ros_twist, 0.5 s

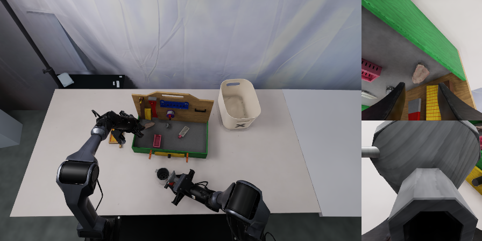R 185 18 62, 45 75 -48, 85 -52 -1, 40. L 446 176 111, 34 -40 -85, 77 64 1, 39. Camera -7 -1 988, 48 -3 -88, -2 -100 2

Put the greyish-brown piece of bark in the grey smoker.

right_twist: {linear: {x: 0.000, y: 0.000, z: 0.000}, angular: {x: 0.00, y: 0.00, z: 0.00}}
right_gripper: {position: 0.000}
left_twist: {linear: {x: 0.001, y: 0.000, z: -0.001}, angular: {x: 0.00, y: 0.00, z: 0.00}}
left_gripper: {position: 0.040}
